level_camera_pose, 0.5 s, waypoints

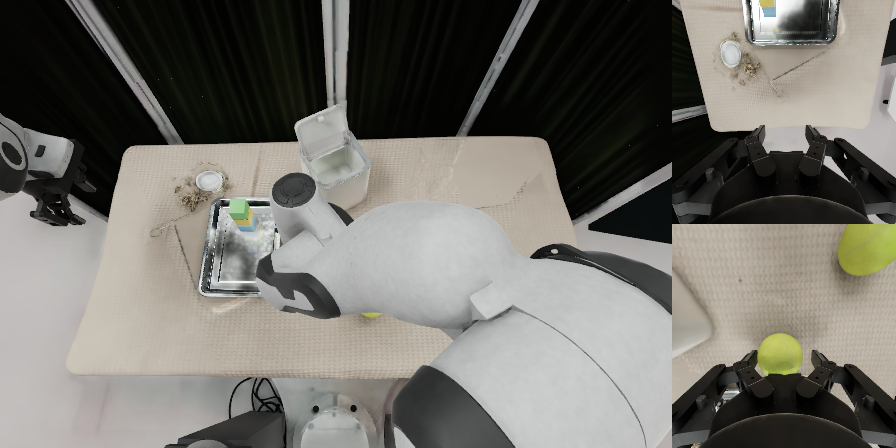R -73 818 256, -1 100 -3, 0 -3 -100, 84. L -516 651 321, 0 100 0, -2 0 -100, 64. Camera 853, -1 92 39, 100 1 0
R482705314499600497500497400084 L371663330500600500498500400064

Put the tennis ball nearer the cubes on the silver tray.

R482705315500600499499499400081 L371663330500600500497500400064
